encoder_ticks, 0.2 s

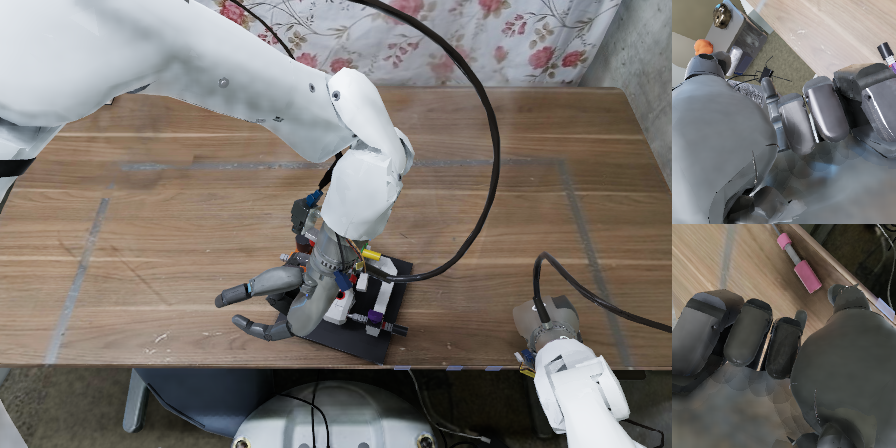R joints -103 -68 -3 -146 -78 -46 56, 311 -343 54, -7 -43 -90, -97 25 -4, 31, tips -52 -133 239, -51 -175 239, -18 -133 140, 0 -134 138, 15 -145 126. L joints -75 -3 138 -100 -29 -47 -59, 291 133 275, 17 94 -29, -5 -29 -96, 38, tips -64 140 220, -65 188 220, -27 150 121, -12 153 121, 8 162 108. Camera 32 1 866, 55 -1 -84, -1 -100 0
877,1272,2013,384,1159,1526,2687,31,-52,-133,239,-51,-175,239,-18,-133,140,0,-134,138,15,-145,126,1196,2014,3614,906,1715,1512,1375,38,-64,140,220,-65,188,220,-27,150,121,-12,153,121,8,162,108

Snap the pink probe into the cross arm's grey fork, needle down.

876,1269,2011,394,1149,1529,2692,30,-52,-133,239,-51,-175,240,-18,-133,139,0,-134,138,15,-145,126,1196,2014,3614,906,1715,1512,1375,41,-65,140,220,-64,187,220,-27,150,121,-12,153,121,8,162,108
